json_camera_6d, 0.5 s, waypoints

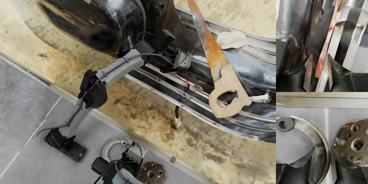R -16 309 1033, 41 -20 89, 84 46 -29, 27. L 175 -103 1093, 76 33 56, -26 94 -20, 30. Camera 1336, 0 -39 -92
{"right": {"position": [-0.016, 0.309, 1.033], "rotation": [0.353, -0.866, -0.355, 0.839, 0.461, -0.289], "gripper": 0.027}, "left": {"position": [0.175, -0.103, 1.093], "rotation": [0.592, -0.010, -0.806, -0.260, 0.944, -0.202], "gripper": 0.030}}

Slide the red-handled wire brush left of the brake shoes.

{"right": {"position": [-0.016, 0.309, 1.033], "rotation": [0.352, -0.867, -0.353, 0.840, 0.459, -0.290], "gripper": 0.008}, "left": {"position": [0.176, -0.097, 1.113], "rotation": [0.611, -0.022, -0.791, -0.261, 0.938, -0.228], "gripper": 0.037}}
